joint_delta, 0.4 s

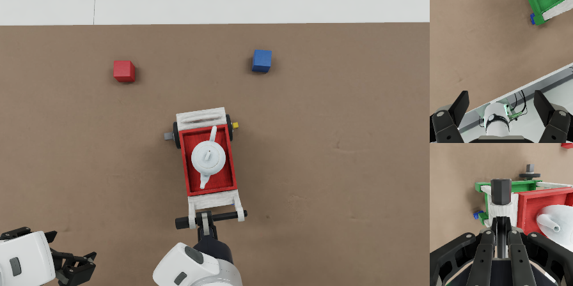R joints -17 -33 62 -126 18 131 -58, 367 21 257, 41 8 -91, 90 10 42, 14. L joints -15 -40 -5 -134 -11 96 11, 327 270 304, -2 -13 -99, -42 -90 13, 88. Camera 454 0 873, 12 0 -99, -1 -100 0

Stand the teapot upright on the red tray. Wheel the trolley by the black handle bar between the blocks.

R349591610577423519502486 L499490498488491519507499
